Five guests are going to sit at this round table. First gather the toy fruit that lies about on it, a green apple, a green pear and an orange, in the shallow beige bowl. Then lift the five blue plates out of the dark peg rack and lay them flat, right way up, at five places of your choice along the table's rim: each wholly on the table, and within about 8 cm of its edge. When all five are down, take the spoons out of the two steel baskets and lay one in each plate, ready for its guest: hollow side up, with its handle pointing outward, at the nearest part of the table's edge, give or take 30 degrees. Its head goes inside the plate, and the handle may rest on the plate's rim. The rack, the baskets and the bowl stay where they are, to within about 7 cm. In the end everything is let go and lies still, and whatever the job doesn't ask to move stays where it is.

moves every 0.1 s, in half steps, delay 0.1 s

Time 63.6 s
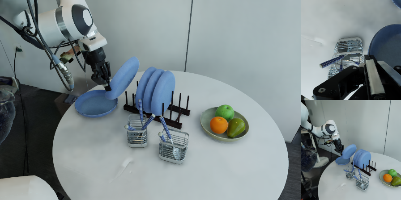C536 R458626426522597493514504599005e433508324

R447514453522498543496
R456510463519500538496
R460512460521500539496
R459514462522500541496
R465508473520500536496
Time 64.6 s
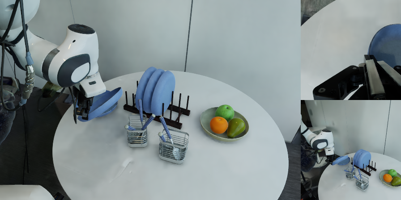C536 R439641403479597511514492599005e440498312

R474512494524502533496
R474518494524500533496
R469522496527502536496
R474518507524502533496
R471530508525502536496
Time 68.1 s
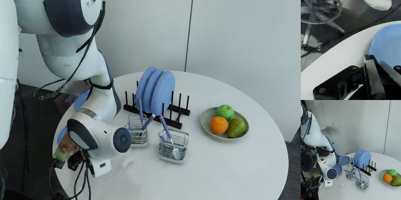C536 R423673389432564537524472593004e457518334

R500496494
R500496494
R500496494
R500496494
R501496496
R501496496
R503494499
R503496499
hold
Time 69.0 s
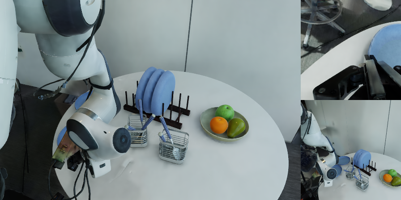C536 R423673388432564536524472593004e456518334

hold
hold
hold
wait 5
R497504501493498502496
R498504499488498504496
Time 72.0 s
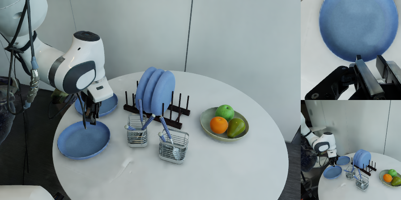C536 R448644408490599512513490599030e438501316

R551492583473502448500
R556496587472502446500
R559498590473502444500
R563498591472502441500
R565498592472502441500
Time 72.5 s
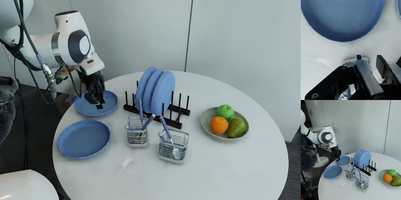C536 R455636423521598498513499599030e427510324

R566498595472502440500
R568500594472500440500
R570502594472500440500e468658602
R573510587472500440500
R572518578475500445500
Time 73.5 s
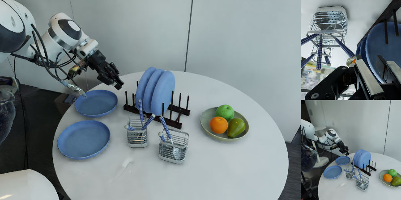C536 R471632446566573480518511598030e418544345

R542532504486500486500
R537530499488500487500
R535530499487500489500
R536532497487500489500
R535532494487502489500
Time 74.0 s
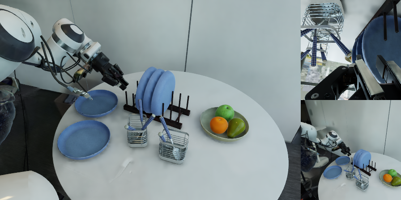C536 R475634448570568478518512598030e419550348

R530532495488502491500
R526530493490500494500
R522526494490500494500
R519524490489500496500
R519524490491500496500
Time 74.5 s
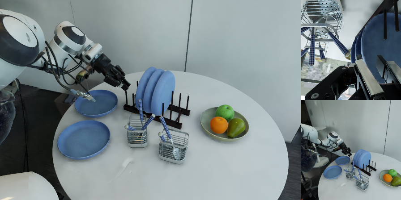C536 R477635449572566478519512597030e420554349

R520524488491500496500
R516524491491500496500
R510520496492500499500
R503510499
hold
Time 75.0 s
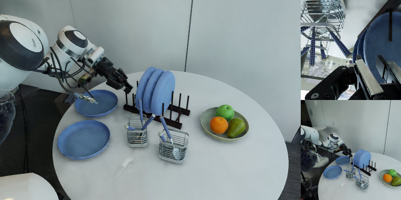C536 R480638447573563474520516597030e422557350

R495496502
R494494500
R496498499
R500500496
R500500496
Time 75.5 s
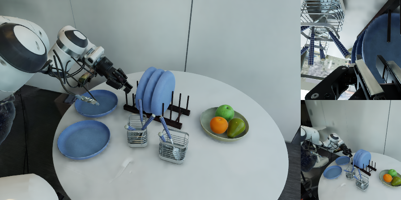C536 R479638448573563474519517597030e422558350

R500500496
R500500496
R500500496
R500500496
R500500496
R500500496
R500500496
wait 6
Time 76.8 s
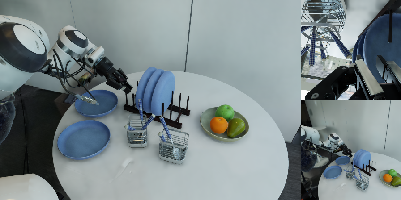C536 R479638447573564474520517597030e422557350

hold
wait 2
R516516493
R532530485502496501500
R542538482
R547536480
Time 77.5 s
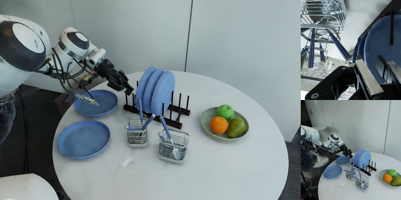C536 R481641446572564475519517597030e422557350

R538524485
R532514491
R522504498
R516498502
R513494505
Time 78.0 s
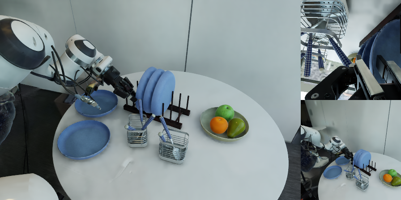C536 R486646443572565474518518597030e422555350

R512492507
R510492506
R507496505
hold
hold
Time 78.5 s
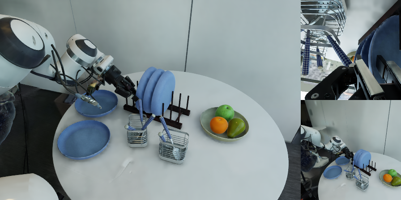C536 R488645443573564475518517597030e422555350

R500502500501500498470
R500502500501500498470
R500502500500500500473
R500502500500500500484
R500472500498500499494
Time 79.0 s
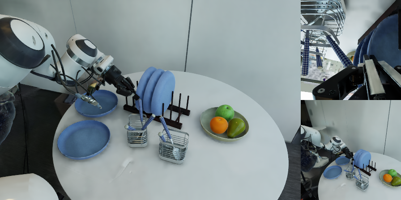C536 R488645444573564476518516597006e422554350

R500444500500500500494
R500404500500500500494
R499372497
R497354492
R494350487495502502495
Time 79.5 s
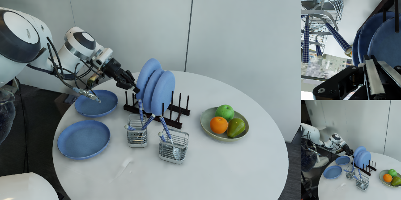C536 R488632446574564478518513597006e422549348

R494350483494502504495
R494352483492500503495
R498348482494500504495
R503344482
R531354469506508511495
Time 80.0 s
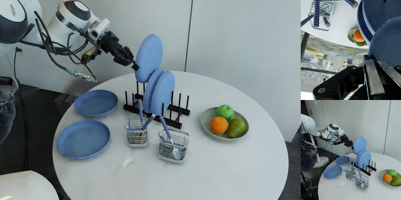C536 R489607445573564477519513597006e422537344

R557366458519514518495
R576406448523516522495
R581446442526516527495
R574478443528516528495
R545498457521512523495
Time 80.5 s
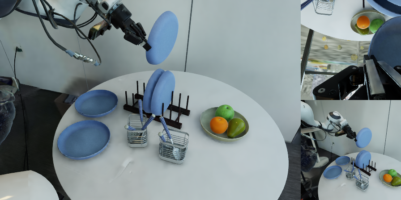C536 R504585437566572480527503596006e428521336

R538512459523512524495
R538520459525512523495
R550524455529514524495
R540516464524512520495e541450456
R541520460525514523495e544452455
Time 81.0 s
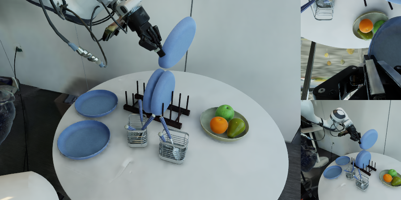C536 R515590429557580484534494594006e433512329

R541524462529514524495
R545530457533516526495
R532522468526512521495
R533524466526514521495
R533528466530514523495
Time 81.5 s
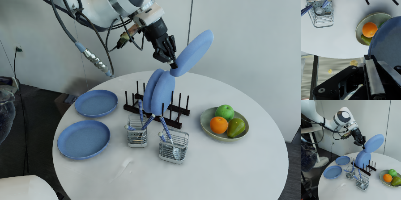C536 R524597420548587491542486590006e440506323

R541536460532516523495
R536524469527514519495
R537526465527514519495
R537528467529514520495
R543536463532516521495
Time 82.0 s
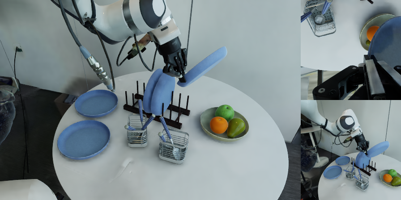C536 R531606412539592500551478583006e445503319

R535524471527512519495
R538526470527512519495
R538528470529512520495
R544536466531512519495
R538522474526510515495
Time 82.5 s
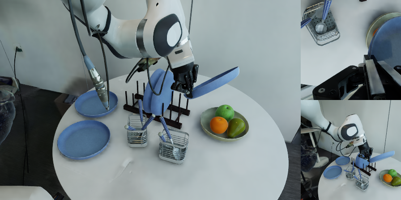C536 R536616405530595509560473575006e450502317

R541524471526510515495
R541526471528512517495
R546534465531512519495
R543522472525510514495
R547524467525510512495
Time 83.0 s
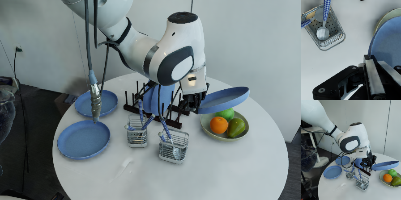C536 R542628396521595521570470565006e458502316

R547528469529512514495
R549540463531514514495
R547528469524512510495
R550534466524512510495
R551542469525514512495
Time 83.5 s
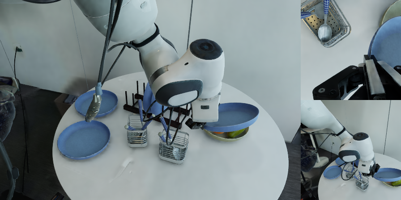C536 R546636388514593533577469555006e467503314

R553556465529516514495
R552544471523512511495
R558548473524514510495
R557552480528514511495
R557560482533516515495
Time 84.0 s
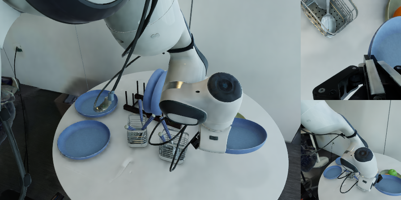C536 R549645379510590542584470546006e476506311

R556548490527512513495
R558552489528512511495
R558556490530514512495
R555562492532516513495
R556554494529514509495e574552486
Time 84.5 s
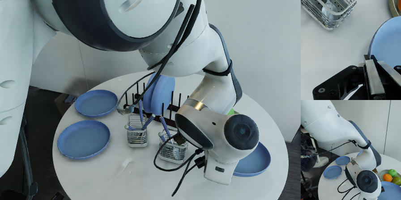C536 R551658370504585553590474534006e486511310

R555552502524510505495e568552492
R552544514519508501495
R548538519516506498495
R545534522514506497495
R545528522514506497495
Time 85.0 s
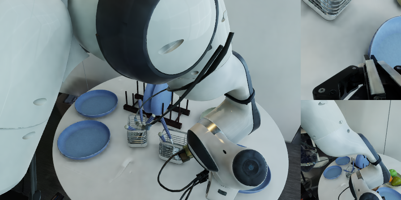C536 R553667367502582557592476531005e493517310

R546522520514506497495
R546518518514506497495
R547516517514506497495
R547516517514506497495
R547516517512506496495
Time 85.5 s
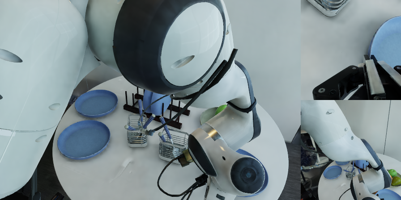C536 R553672367502581558592477530005e496521311

R547510517512506496495
R545508516512506496495
R544506515512506496495
R542504514512506496495
R542504514512506496495
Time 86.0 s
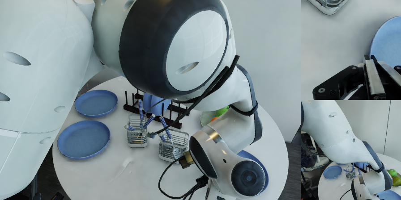C536 R553673367502581559592476530005e497522312

R542502514512506496495
R539502511510506497495
R529500509505504498495
R515498506
R502496507
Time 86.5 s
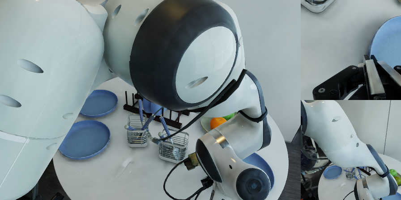C536 R559674369505578562593473526005e499524311

R496496505
R493496502
R494498498
R497498497
R498498495
R498498495
R498498495
R498498495
R498498495
R498498495
R497498497
R495498496
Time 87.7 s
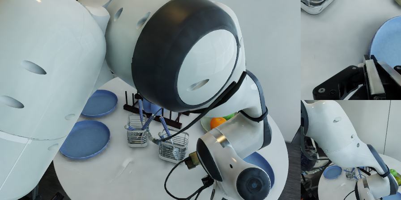C536 R559674370505578563593473526005e500525311

R494498498
R496496499
R498496499
R500496500
hold
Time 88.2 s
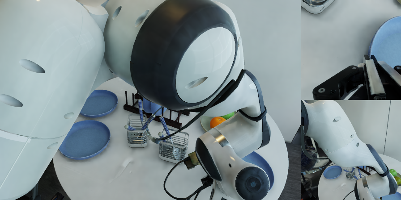C536 R559674369505578562593473526005e499525311

hold
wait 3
R500502500
R500506500
R500506500502500501517
R500506500502500501517
